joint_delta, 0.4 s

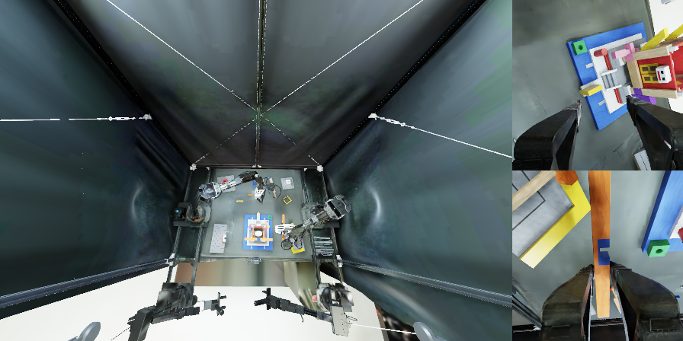R joints 30 -3 33 -18 69 -51, -78 -202 94, 32 1 -95, 2 100 2, 14. L joints 24 31 -29 -41 88 35, 72 -42 196, -60 -26 -75, -80 27 54, 44. Camera -180 15 1234, 43 -1 -90, 1 -100 1

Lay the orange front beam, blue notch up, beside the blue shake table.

R510417519323617747486 L470448508526376213501
